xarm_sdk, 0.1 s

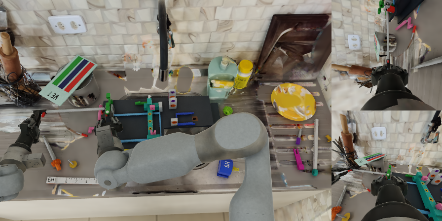R 577 134 127, 86 19 -47, 20 -98 -2, 18. L 597 398 99, 94 1 -35, -35 0 -94, 16. Camera 126 -62 952, 48 -2 -88, -4 -100 0
right.set_servo_cartesian([577.4, 133.7, 127.1, -177.9, -61.7, 9.9])
right.set_gripper_position(148)
left.set_servo_cartesian([596.8, 398.1, 98.6, -110.7, 0.4, -89.8])
left.set_gripper_position(133)

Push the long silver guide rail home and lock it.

right.set_servo_cartesian([577.4, 134.1, 124.8, -177.3, -61.3, 9.0])
right.set_gripper_position(0)
left.set_servo_cartesian([596.6, 396.0, 98.8, -110.7, 0.2, -89.9])
left.set_gripper_position(0)
